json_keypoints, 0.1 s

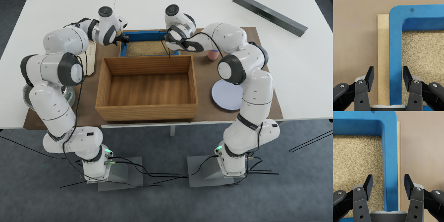R 691 -99 99, 32 -10 -94, -1 -100 10, 56. L 692 268 96, 31 2 -95, 0 -100 -1, 55. Camera -260 -14 1046, 42 -1 -91, -3 -100 -1
{"right": {"points": [652.4, -87.1, 212.0, 691.2, -60.6, 95.2, 690.5, -136.5, 102.6]}, "left": {"points": [654.2, 265.9, 209.5, 692.2, 230.4, 95.1, 691.8, 305.1, 96.2]}}

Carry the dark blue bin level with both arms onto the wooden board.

{"right": {"points": [628.7, -86.3, 274.4, 665.6, -42.5, 156.1, 665.9, -149.3, 165.2]}, "left": {"points": [628.9, 264.6, 271.7, 665.6, 211.0, 157.4, 665.0, 318.4, 157.3]}}
